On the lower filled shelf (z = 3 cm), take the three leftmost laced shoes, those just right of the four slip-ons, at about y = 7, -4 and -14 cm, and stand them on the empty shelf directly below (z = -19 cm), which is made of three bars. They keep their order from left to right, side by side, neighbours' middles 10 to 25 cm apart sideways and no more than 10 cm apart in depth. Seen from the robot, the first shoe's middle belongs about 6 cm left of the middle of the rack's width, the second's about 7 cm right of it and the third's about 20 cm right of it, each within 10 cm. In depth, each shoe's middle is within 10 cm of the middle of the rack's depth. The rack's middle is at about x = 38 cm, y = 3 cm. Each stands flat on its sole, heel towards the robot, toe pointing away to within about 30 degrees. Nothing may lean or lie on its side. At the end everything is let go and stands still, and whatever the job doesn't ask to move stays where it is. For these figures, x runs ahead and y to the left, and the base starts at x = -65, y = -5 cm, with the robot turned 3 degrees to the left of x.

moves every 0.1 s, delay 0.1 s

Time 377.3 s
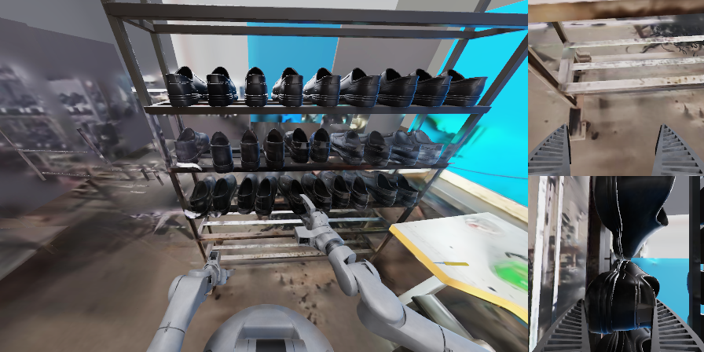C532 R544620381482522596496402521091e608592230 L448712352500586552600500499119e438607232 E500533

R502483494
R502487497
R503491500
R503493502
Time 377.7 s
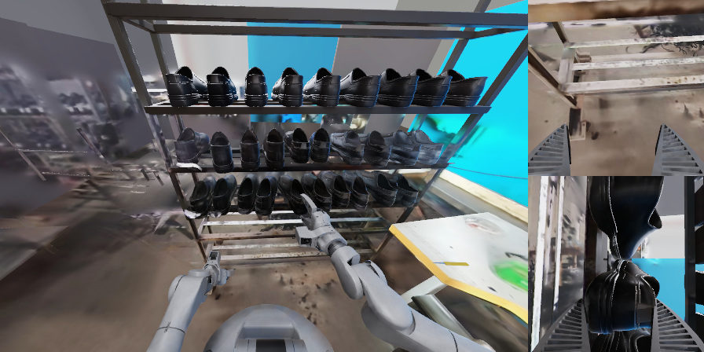C532 R544617378482523596496403522091e610591229 L448712352500586552600500499119e438607232 E500533

R502493502
R502493502
R502493502
R502494502
R501496501
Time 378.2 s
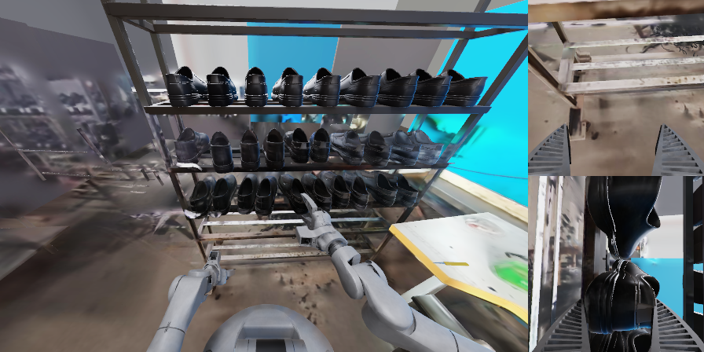C532 R544616378482522596496402522091e610591229 L448712352500586552600500499119e438607232 E500533

R501498501
hold
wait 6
R500501494
R501501488
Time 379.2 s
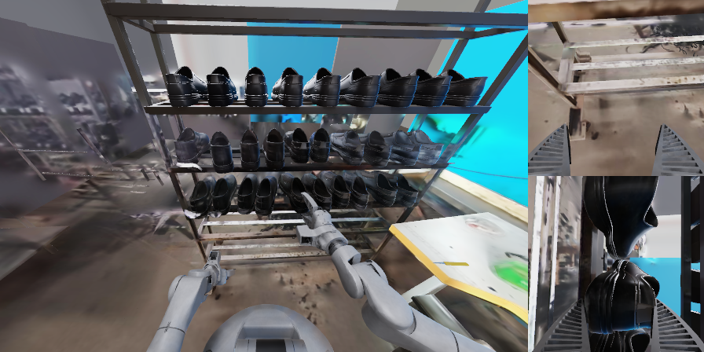C532 R544616378483521596496402521091e610590229 L448712352500586552600500499119e438607232 E500533

R501500485
R501499484
R501499484
R501499485
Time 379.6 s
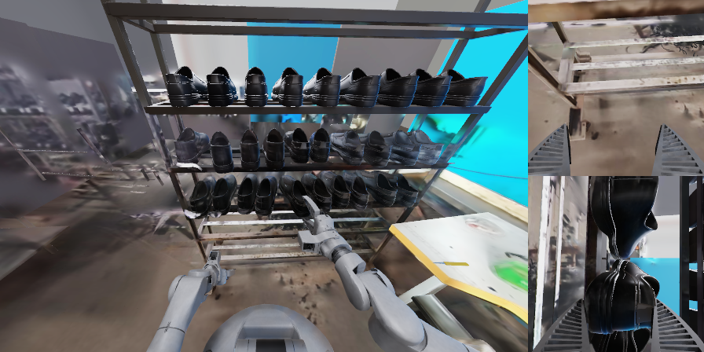C532 R545616373483521596496402521091e611588225 L448712352500586552600500499119e438607232 E500533

R502499485
R502499486
R501500486
R500500485
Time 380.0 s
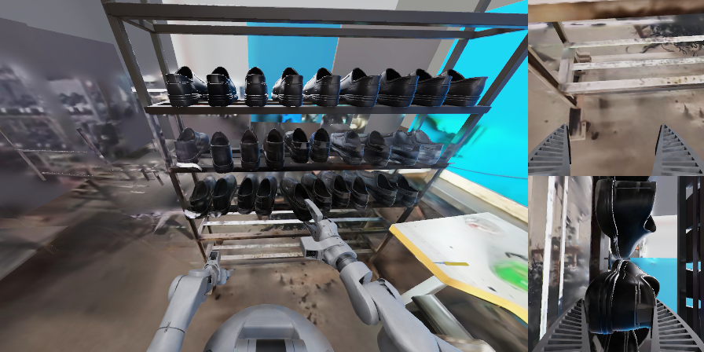C532 R545616367483521596496402521091e613585221 L448712352500586552600500499119e438607232 E500533

R500499485
R500500485
R501500485
R501500484
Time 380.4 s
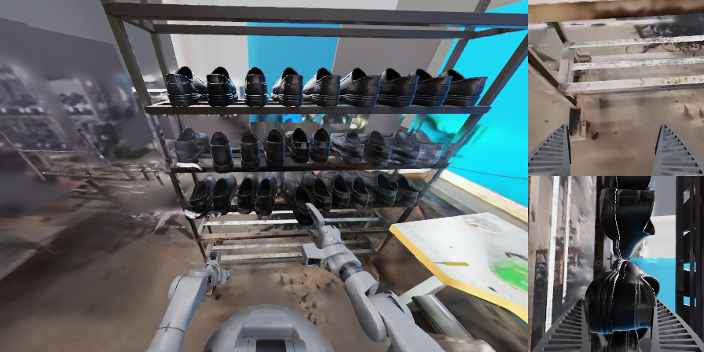C532 R546616361483521596496402521091e615582217 L448712352500586552600500499119e438607232 E500533

R501499484
R500499486
R500499486
R500500485500501500490
